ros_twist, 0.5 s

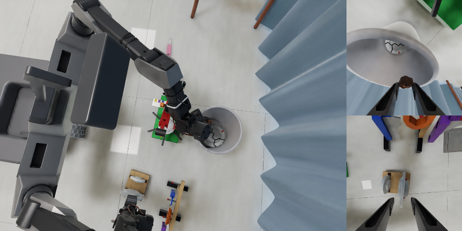R 214 -379 205, -11 3 -99, -7 -100 -3, 32. L 510 36 275, 65 25 -71, -45 89 -9, 25. Camera 365 -89 1080, -2 16 -99, 99 15 0

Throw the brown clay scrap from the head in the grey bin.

right_twist: {linear: {x: -0.012, y: 0.003, z: -0.006}, angular: {x: -0.02, y: 0.07, z: -0.15}}
right_gripper: {position: 0.032}
left_twist: {linear: {x: 0.000, y: 0.000, z: 0.000}, angular: {x: 0.00, y: 0.00, z: 0.00}}
left_gripper: {position: 0.000}
